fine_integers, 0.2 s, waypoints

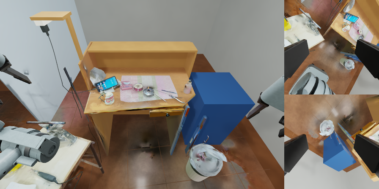R 555 -408 382, 20 0 -98, 63 76 13, 88. L 597 385 492, 51 -2 -86, 58 -74 35, 88. Base. Camera 301 1 757, 72 0 -69, 0 -100 0
55461,-40825,38225,10170,27670,989,8763,59739,38456,49220,26576,10269,7117,8775,0,0,0

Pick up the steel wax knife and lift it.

55441,-40880,38160,10191,27671,959,8763,59744,38442,49280,26582,10260,7142,8775,1994,-159,151
